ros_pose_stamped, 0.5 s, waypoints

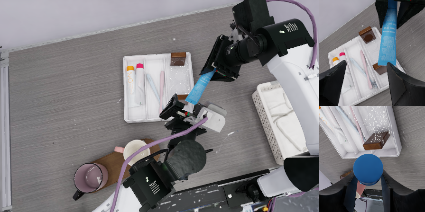R 379 -209 208, 32 28 -90, -49 -77 -41, 33. L 294 -112 259, 86 -47 -18, -50 -80 -34, 63. Camera 151 -18 774, 27 -4 -96, -22 -97 -2
right_pose: {position: {x: 0.3789, y: -0.2094, z: 0.2079}, orientation: {x: -0.933, y: 0.286, z: -0.117, w: 0.185}}
right_gripper: {position: 0.0327}
left_pose: {position: {x: 0.2938, y: -0.1123, z: 0.2587}, orientation: {x: 0.700, y: -0.316, z: 0.638, w: 0.047}}
left_gripper: {position: 0.0626}

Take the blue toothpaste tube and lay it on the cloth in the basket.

right_pose: {position: {x: 0.3523, y: -0.2852, z: 0.1942}, orientation: {x: -0.957, y: 0.237, z: -0.081, w: 0.150}}
right_gripper: {position: 0.0000}
left_pose: {position: {x: 0.3052, y: -0.0197, z: 0.2206}, orientation: {x: 0.822, y: -0.291, z: 0.488, w: 0.044}}
left_gripper: {position: 0.0624}
